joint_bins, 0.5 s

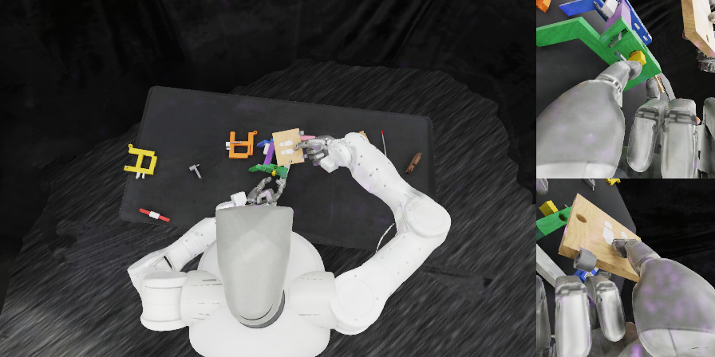R joints 77 -49 -5 82 3 4 -38, 499 -107 187, -9 96 -27, -31 23 92, 10, tips -40 -86 194, -40 -102 194, -24 -78 98, -3 -82 92, 18 -87 80. L joints 14 -32 34 92 88 -13 -22, 407 -34 90, 92 -35 17, -36 -93 7, 17, tips -42 79 195, -42 104 194, -25 75 101, -5 78 96, 15 80 86. Camera 42 -27 1288, 30 1 -96, 2 -100 -1

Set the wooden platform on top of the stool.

131 132 106 130 174 107 144 0 128 128 128 128 128 128 128 128 128 128 128 128 128 128 128 128 128 128 128 128 128 128 53 128 128 128 128 128 128 128 128 128 128 128 128 128 128 128
